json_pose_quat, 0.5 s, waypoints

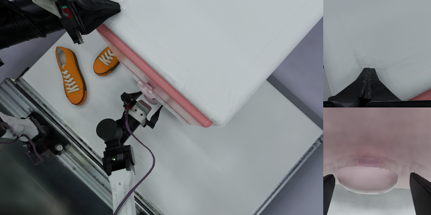R 390 60 177, 97 6 -23, 7 -100 2, 80. L 457 192 508, 90 -40 -15, -41 -91 -2, 0. Camera 364 -12 870, 4 4 -100, 68 -74 0
{"right": {"position": [0.390, 0.060, 0.177], "rotation": [0.012, -0.783, -0.035, -0.621], "gripper": 0.080}, "left": {"position": [0.457, 0.192, 0.508], "rotation": [0.130, 0.739, -0.165, 0.640], "gripper": 0.000}}

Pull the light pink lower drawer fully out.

{"right": {"position": [0.397, 0.061, 0.181], "rotation": [0.011, -0.782, -0.030, -0.623], "gripper": 0.036}, "left": {"position": [0.462, 0.193, 0.480], "rotation": [0.132, 0.769, -0.160, 0.605]}}
